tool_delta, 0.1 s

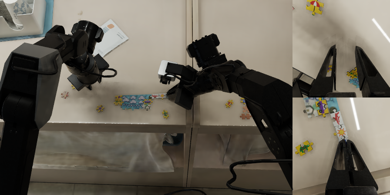R -4 848 430, -62 76 18, 27 0 96, 0. L -215 828 461, -5 99 12, 75 -4 66, 24. Camera 862, -8 89 44, 100 8 0

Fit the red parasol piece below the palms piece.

R500500500500500500500 L531480500498506529499
